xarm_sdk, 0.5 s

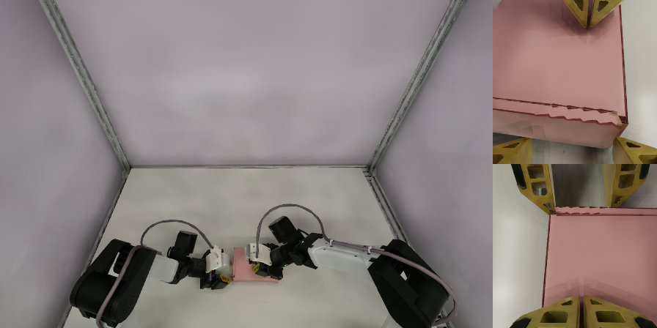R 250 2 53, 1 66 -75, 100 0 1, 0. L 251 90 22, 7 -86 -51, -99 -10 3, 45. Camera -73 42 861, 70 -2 -71, -1 -100 1
right.set_servo_cartesian([249.7, 1.7, 53.4, 179.1, -41.0, 90.6])
right.set_gripper_position(0)
left.set_servo_cartesian([251.4, 90.3, 22.2, 177.0, -59.6, -81.8])
left.set_gripper_position(411)

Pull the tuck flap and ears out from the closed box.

right.set_servo_cartesian([239.0, -13.0, 29.6, 183.2, -36.1, 87.5])
left.set_servo_cartesian([243.8, 87.2, 23.4, 177.8, -59.7, -83.4])
left.set_gripper_position(413)
